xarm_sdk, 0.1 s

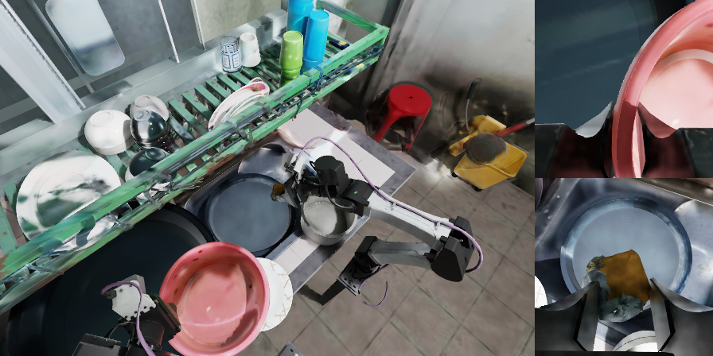R 332 -166 208, 85 31 -42, 33 -94 -3, 48. L 297 290 270, 62 -42 -66, -38 -90 21, 19. Camera 72 188 966, 37 -39 -84, -73 -68 0
right.set_servo_cartesian([331.7, -165.7, 207.5, -176.1, -65.0, 15.5])
right.set_gripper_position(471)
left.set_servo_cartesian([297.0, 289.7, 270.2, 162.6, -45.9, -10.3])
left.set_gripper_position(190)

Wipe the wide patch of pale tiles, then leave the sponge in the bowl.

right.set_servo_cartesian([324.8, -154.0, 245.7, -180.4, -66.8, 17.7])
right.set_gripper_position(412)
left.set_servo_cartesian([288.9, 279.3, 270.1, 160.1, -45.2, -10.0])
left.set_gripper_position(0)
